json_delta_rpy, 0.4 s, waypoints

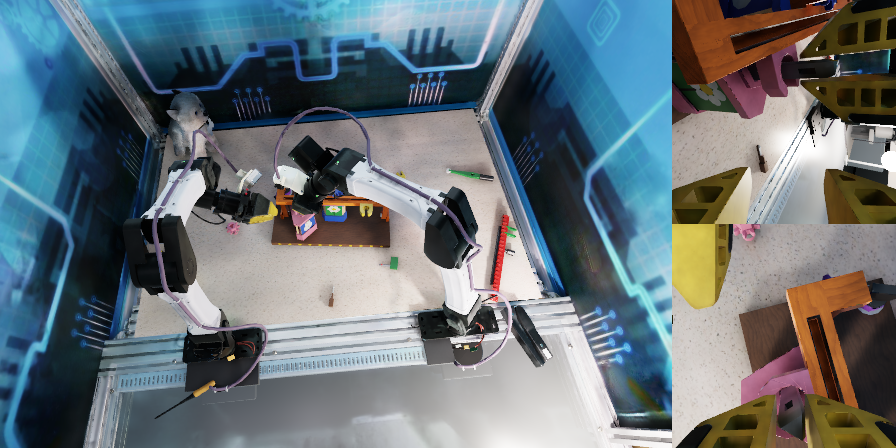R 309 77 174, 18 48 -86, 94 -35 1, 11. L 281 151 179, -13 -88 -46, -24 -42 87, 34. Camera -185 9 982, 46 -2 -89, -9 -100 -2

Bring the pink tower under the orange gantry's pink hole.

{"right": {"position": {"x": 0.0, "y": 0.0, "z": -6.0}, "rotation": {"roll": -0.2, "pitch": 0.4, "yaw": 0.2}, "grip": 0.00}, "left": {"position": {"x": 0.1, "y": -0.3, "z": -0.1}, "rotation": {"roll": 0.1, "pitch": 0.0, "yaw": -0.3}}}
